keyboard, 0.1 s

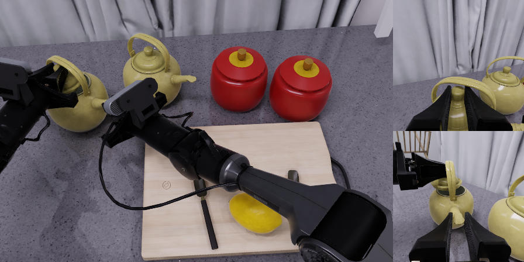R -164 535 461, -74 22 64, 65 1 76, 18. L -268 488 509, 24 12 96, 97 0 -24, 19. Camera 641, 0 80 60, 100 0 0

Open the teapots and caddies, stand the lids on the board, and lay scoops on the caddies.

R> x6 L> a3 r2 s9 x5
